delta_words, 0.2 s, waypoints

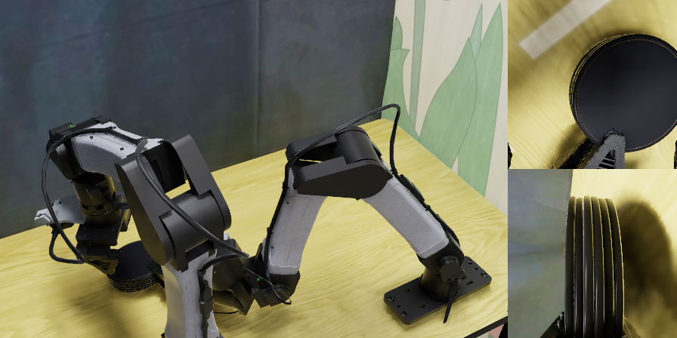R -174 864 767, -82 28 50, 25 96 -13, 24. L -237 781 744, 3 99 12, 9 -13 99, 86. Camera 905, 0 63 77, 100 0 0

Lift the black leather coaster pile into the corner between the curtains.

R left 2 up 16 away 2 tipaway 2 cw 1 tipleft 4 close 5 L right 2 up 12 near 4 cw 1 close 1
